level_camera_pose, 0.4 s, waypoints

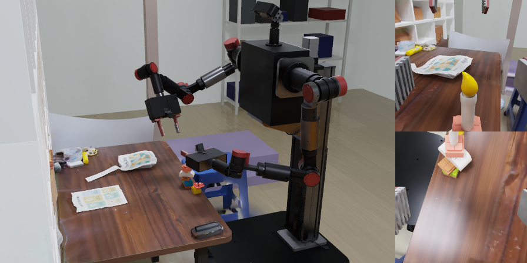R -120 686 1875, 27 87 -41, -82 -1 -57, 70. L -31 731 1758, -57 3 82, 82 0 57, 63. Camera 904, 0 34 94, 100 0 0
R470671719527587459418499443070 L492683689443503582582500557063

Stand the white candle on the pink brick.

R471672719528587460418500443070 L494680685443503582582500557070
